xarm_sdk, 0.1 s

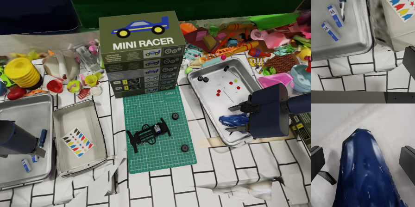R 536 -136 28, 16 50 -85, 95 -31 0, 73. L 408 481 116, -1 0 -100, -1 -100 0, 90. Camera 293 147 623, 46 -3 -89, -2 -100 2
right.set_servo_cartesian([536.1, -136.0, 28.0, -179.8, -31.8, 71.7])
right.set_gripper_position(686)
left.set_servo_cartesian([408.3, 481.0, 115.6, -179.8, 0.8, -0.8])
left.set_gripper_position(846)

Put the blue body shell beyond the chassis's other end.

right.set_servo_cartesian([536.3, -135.6, 24.8, -179.8, -31.9, 71.8])
right.set_gripper_position(310)
left.set_servo_cartesian([408.4, 483.1, 116.5, -179.8, 0.8, -0.8])
